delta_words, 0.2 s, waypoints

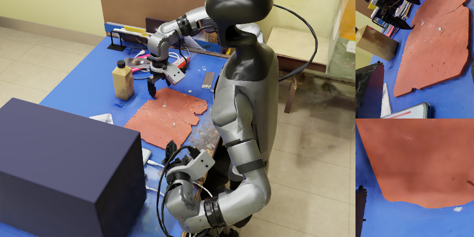R -58 764 971, 1 100 0, -62 1 -78, 79. L 2 697 629, -1 14 99, 58 81 -11, 56. Camera 783, 0 68 73, 100 0 0

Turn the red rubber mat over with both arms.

R down 6 away 1 tipaway 0 open 1 L right 0 tipaway 0 close 1
